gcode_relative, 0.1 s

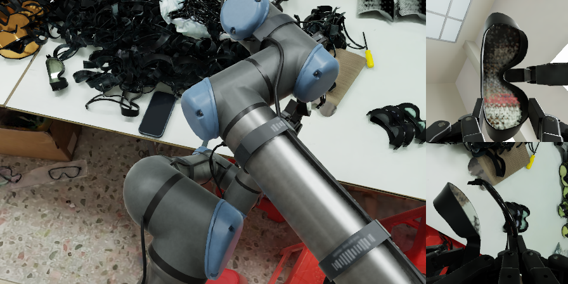R 611 -219 371, 34 -54 -77, 44 -63 64, 3. L 553 -199 309, 63 -43 65, -38 56 74, 49. Camera 74 -30 997, 48 2 -88, 6 -100 1

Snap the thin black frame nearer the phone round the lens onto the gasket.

T1 G91 G1 X-1.4 Y1.6 Z-0.7 A-0.4 B-0.5 C0.0 S0.0
T2 G91 G1 X0.0 Y0.0 Z0.0 A0.0 B0.0 C0.0 S9.8
